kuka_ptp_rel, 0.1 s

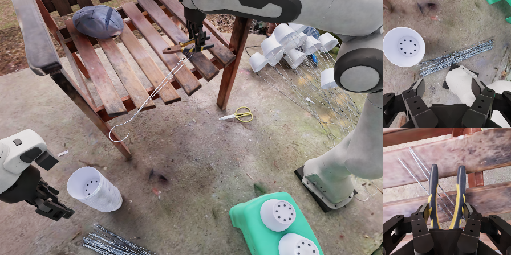R joints 24 24 9 -67 -4 92 82, 589 -149 430, 0 0 -100, -99 10 0, 53. L joints -7 -47 -3 -138 -11 79 10, 231 395 442, -24 -10 -97, -88 -41 26, 73. Camera 18 156 969, 42 -22 -88, -45 -89 0

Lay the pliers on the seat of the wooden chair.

R: PTP_REL {A1 -0.06, A2 -0.03, A3 0.12, A4 -0.04, A5 -0.07, A6 0.00, A7 0.05}
R: GRIP(35.1)
L: GRIP(73.1)
